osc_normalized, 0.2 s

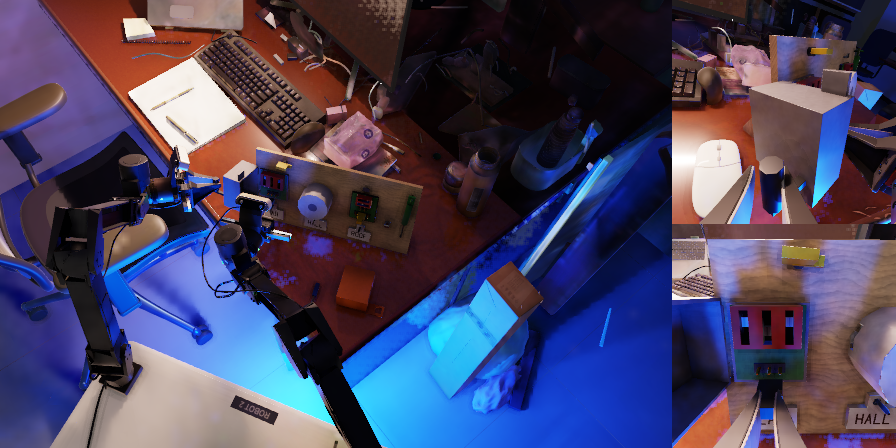R 457 154 104, 98 9 -20, 10 -100 1, 12. L 458 288 126, 62 -77 -18, -72 -64 27, 20. Camera -153 -269 1244, 47 19 -86, 37 -93 0

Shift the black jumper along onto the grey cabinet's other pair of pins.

[0.017, 0.008, -0.004, 0.000, 0.000, 0.000, 1.00, 0.000, 0.000, 0.000, 0.000, 0.000, 0.000, 0.56]
